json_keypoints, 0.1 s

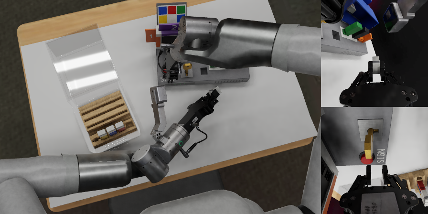R 453 -83 77, 5 24 -97, -98 21 0, 21. L 342 -176 113, 55 -81 -19, -29 -40 87, 13. Camera 116 32 1058, 24 -7 -97, -27 -96 0
{"right": {"points": [447.6, -111.0, 193.5, 473.2, -86.9, 77.0, 433.3, -78.1, 77.2]}, "left": {"points": [275.5, -79.0, 136.0, 337.0, -182.9, 127.2, 346.5, -169.7, 98.9]}}

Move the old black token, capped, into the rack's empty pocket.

{"right": {"points": [446.2, -137.3, 234.3, 472.9, -116.3, 117.4, 432.3, -107.4, 117.1]}, "left": {"points": [281.9, -88.6, 130.3, 345.2, -190.1, 116.1, 351.0, -182.0, 98.7]}}
